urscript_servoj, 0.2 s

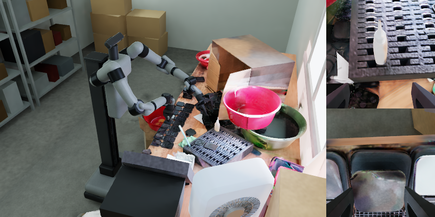R joints -35 5 -75 -88 -57 -14 -81, 308 143 33, -1 0 -100, 2 100 0, 47. L joints -34 40 -38 -96 51 36 1, 591 120 172, 66 -40 -64, -51 -86 0, 59. Camera 829 -1456 1272, -28 78 -56, 94 34 0
servoj([-0.6164, 0.0958, -1.3081, -1.5359, -0.9920, -0.2484, -1.4141]) # right
rq_move(121) # right
servoj([-0.5901, 0.7016, -0.6611, -1.6799, 0.8948, 0.6214, 0.0185]) # left
rq_move(88) # left

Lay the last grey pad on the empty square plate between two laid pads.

servoj([-0.6327, 0.0837, -1.3380, -1.5108, -0.9847, -0.2394, -1.3869]) # right
rq_move(132) # right
rq_move(86) # left
